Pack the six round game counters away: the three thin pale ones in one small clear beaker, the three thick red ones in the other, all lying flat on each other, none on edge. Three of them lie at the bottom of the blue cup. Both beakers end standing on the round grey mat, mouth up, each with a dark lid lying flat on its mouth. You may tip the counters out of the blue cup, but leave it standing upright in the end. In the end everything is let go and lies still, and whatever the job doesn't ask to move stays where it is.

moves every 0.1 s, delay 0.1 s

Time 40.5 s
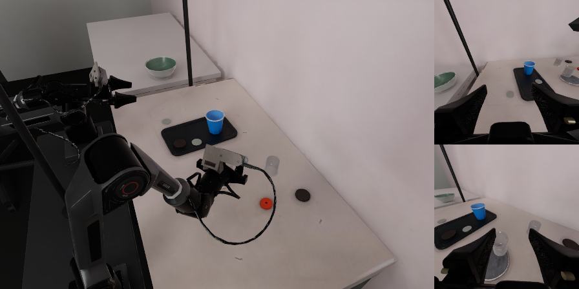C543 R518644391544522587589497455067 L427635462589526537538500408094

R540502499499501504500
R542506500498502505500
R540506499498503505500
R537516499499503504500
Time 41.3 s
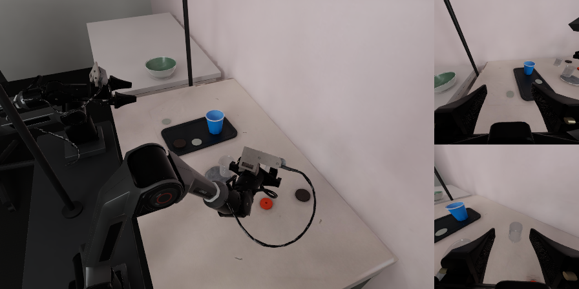C543 R538650391543527586590499456067 L427635462589526537538500408094

R512513506502502501500
R511509505502503500500
R511506504502503500500
R510504504502503500500
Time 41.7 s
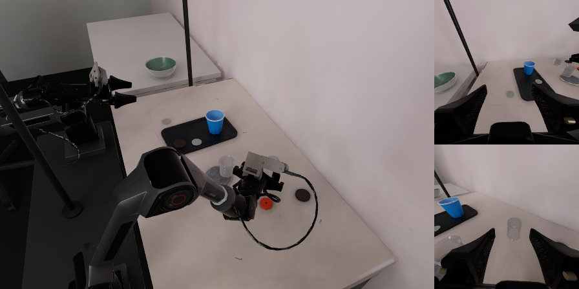C543 R540656392542528586590500456067 L427635462589526537538500408094

R509504505502503500500
R509504505502503500500
R508504505503503500500
R506501505503502500500
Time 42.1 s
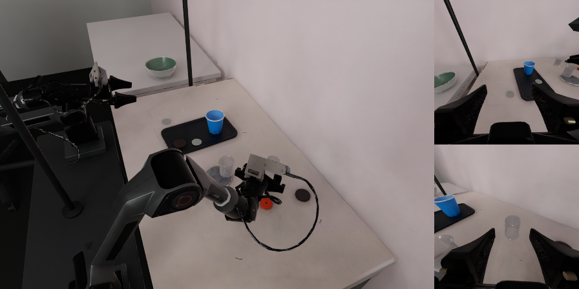C543 R542659393543528586589500455067 L427635462589526537538500408094

R505498504502502500500
R505495503
R504495503
R504496503
